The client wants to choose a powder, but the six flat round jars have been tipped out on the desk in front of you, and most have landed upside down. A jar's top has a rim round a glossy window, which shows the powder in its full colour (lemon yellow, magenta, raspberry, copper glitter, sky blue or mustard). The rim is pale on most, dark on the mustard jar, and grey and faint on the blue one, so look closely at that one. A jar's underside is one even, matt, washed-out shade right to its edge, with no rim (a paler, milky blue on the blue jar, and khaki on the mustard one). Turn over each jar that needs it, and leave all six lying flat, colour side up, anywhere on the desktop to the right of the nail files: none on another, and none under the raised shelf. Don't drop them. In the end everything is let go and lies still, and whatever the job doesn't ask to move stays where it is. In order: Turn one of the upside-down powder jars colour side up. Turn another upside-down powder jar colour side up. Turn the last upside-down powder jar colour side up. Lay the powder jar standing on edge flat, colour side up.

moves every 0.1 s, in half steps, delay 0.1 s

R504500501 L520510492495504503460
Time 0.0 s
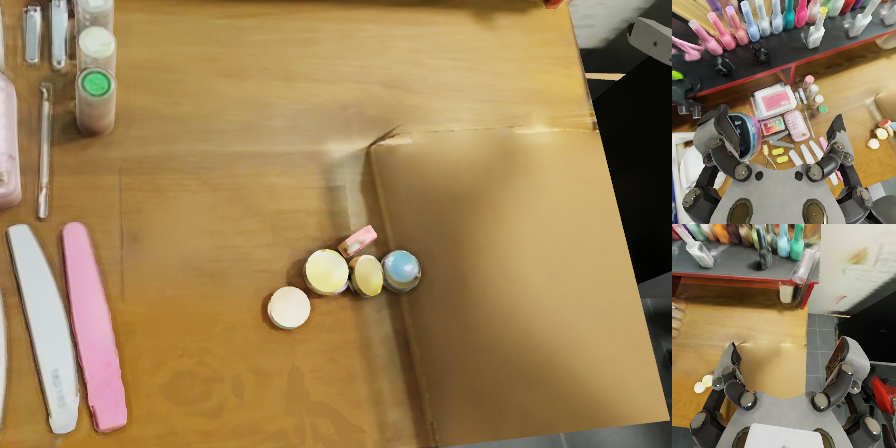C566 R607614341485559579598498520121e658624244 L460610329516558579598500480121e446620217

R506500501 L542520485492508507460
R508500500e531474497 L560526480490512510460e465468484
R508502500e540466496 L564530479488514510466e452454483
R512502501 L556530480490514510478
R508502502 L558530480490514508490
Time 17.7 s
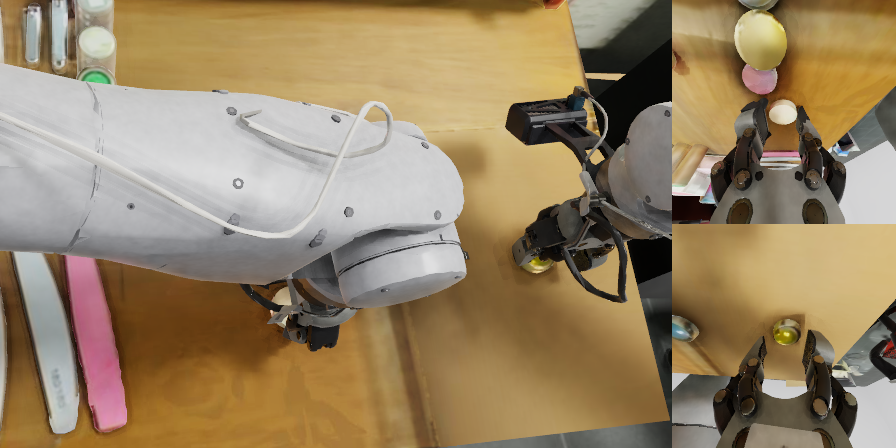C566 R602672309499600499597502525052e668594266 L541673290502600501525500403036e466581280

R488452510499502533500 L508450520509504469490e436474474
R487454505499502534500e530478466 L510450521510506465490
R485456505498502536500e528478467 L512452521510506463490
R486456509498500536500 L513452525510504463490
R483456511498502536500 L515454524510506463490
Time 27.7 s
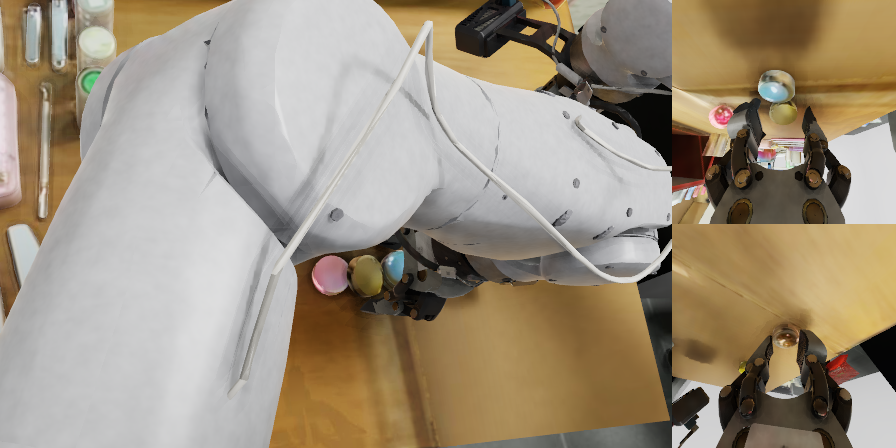C566 R601674340500600500572500570033e651584285 L558674299468595504508507401054e513572284

R500506498500498500522e495490505 L500502500502500500460
R502504498498498498518 L500500500500500500460
L500500502500500500464
L500500502500500500464
L500500502500500500464
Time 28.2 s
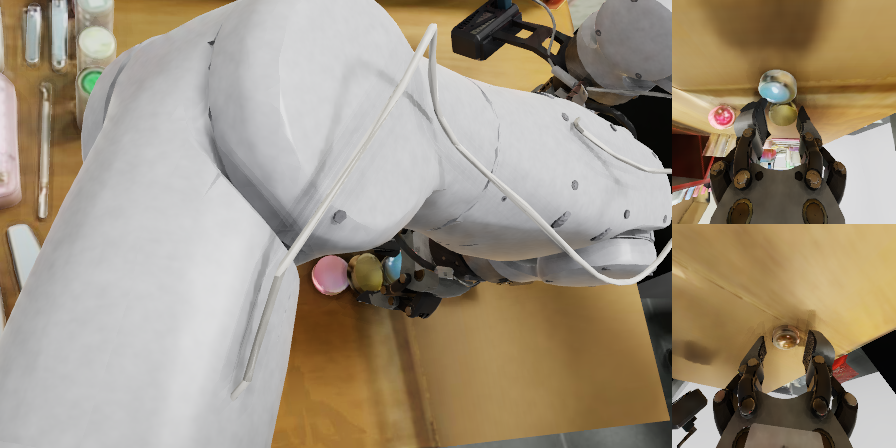C566 R600675340500600500571500570053e650583286 L558674299468594505507508401038e513572284

hold
R501488496 L502488500
R499474496 L506478499
R497464493498504510500 L510470502501500486490
R495460493494508519500 L509470506502500474490
R498462491490510525500 L504468511503500466490
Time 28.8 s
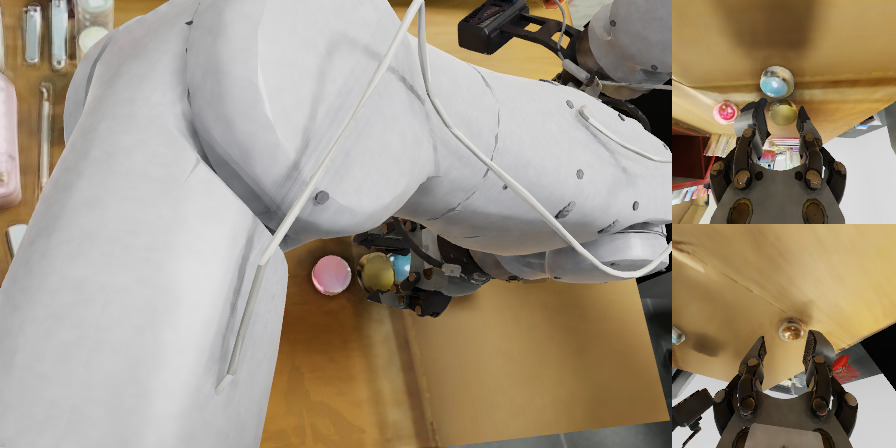C566 R599670338496600498572505569053e652582285 L559670299474596505508507401038e509569285

R496462491488512526500 L504468509502502462490
R497464487488512528500 L502468509502502462490
R497466487488512528500 L502468511502500462490
R498470483488512526500e527492479 L502468511500500461490
R495470485488512526500e525492481 L502468511500502461490
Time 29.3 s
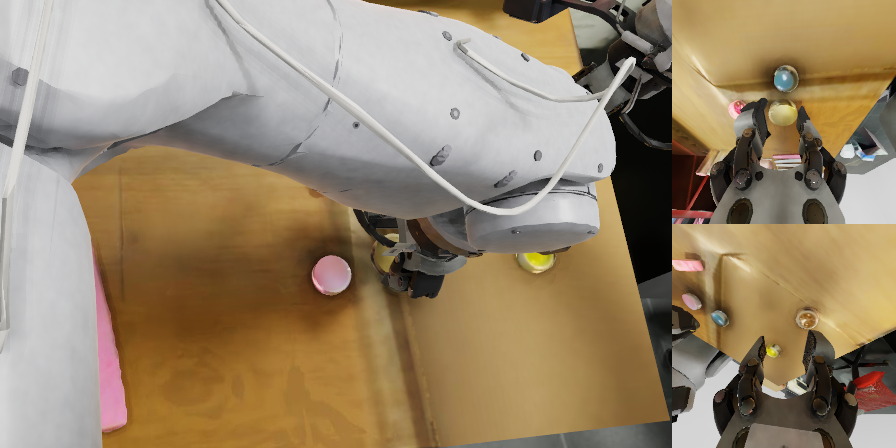C566 R597661335471595488574530561053e659581280 L561663301507600507509506401038e488563287

R495470485488512526500 L502470511502502462490
R493468484488512526500 L502470511502500462490
R494472482488512528500 L502472511500500463490
R492472480488512528500 L502472511500502463490
R492474480488512526500 L502472511502502462490
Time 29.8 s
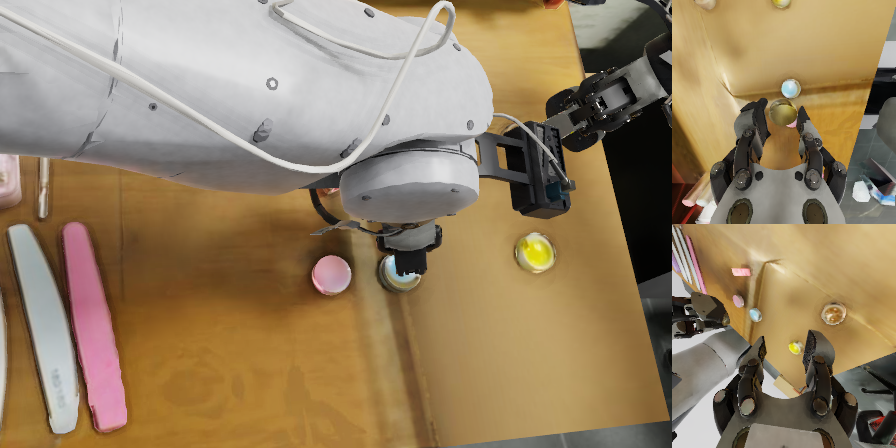C566 R594652330447583482568554549053e664581275 L563655304541591507508504400038e468564282

R490472479488512526500 L502472511502500462490e432534466
R488474479488512528500 L502474511500500461490e438538466
R489476477488512528500 L502472511500500461490
R489476477488510526500 L501474513500500463490
R487476477488510526500 L503474513500500461490
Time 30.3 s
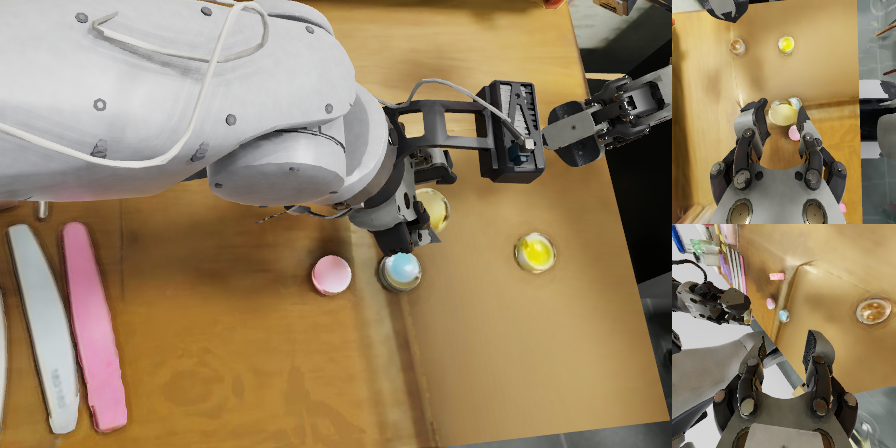C566 R590645325427565480556574536053e669583269 L564648307570571507508503400037e453571275

R484476478488512528500 L502476517500500461490
R484478478488512528500 L500476516500500463490
R484478478486510526500 L502476517502500464490e482544478
R482478478486510526500 L505478515502500464490e488548479
R480480477488512528500 L507478514500498461490
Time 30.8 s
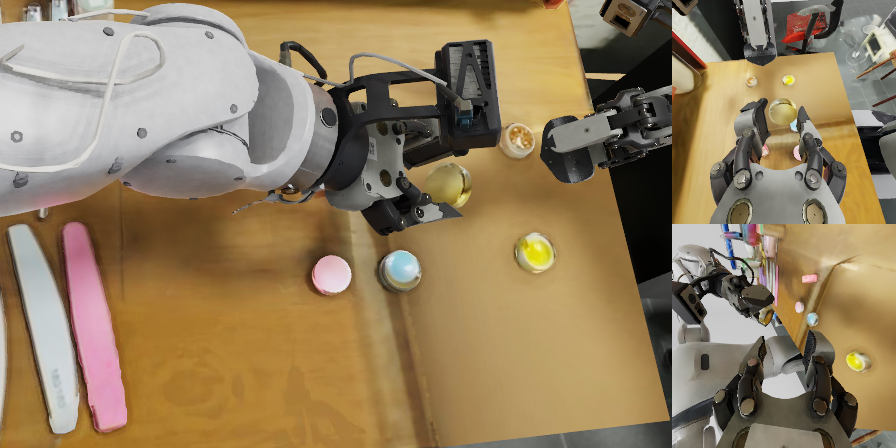C566 R585638320412543481538590522053e672586264 L566640310590542506506501400037e448580270

R479482477488512528500 L509478514500500461490
R480488479487510524500 L510484512500500465490
R483492486489508520500 L512488509500500471490
R486494489492506517500 L511490505501500478490
R493498492496504509500 L507496504501500488490
